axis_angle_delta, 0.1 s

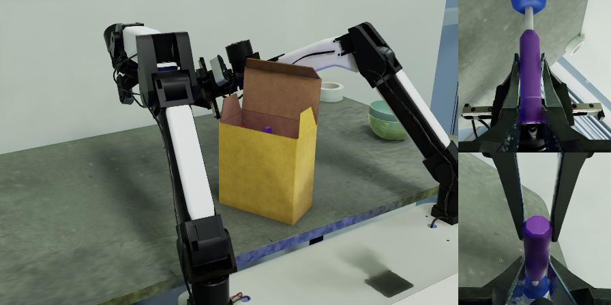R 526 81 200, 44 85 -28, 75 -18 63, 17. L 497 89 236, 23 -83 -51, 74 -19 64, 16. Camera -640 667 592, 78 -49 -38, -53 -85 0

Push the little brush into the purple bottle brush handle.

right position: 0.2 -0.2 -0.1; rotation: -0.46 -0.17 -0.87 0.6; gripper: 0.0
left position: -0.1 0.2 0.1; rotation: 0.72 -0.02 0.69 2.1; gripper: 0.0
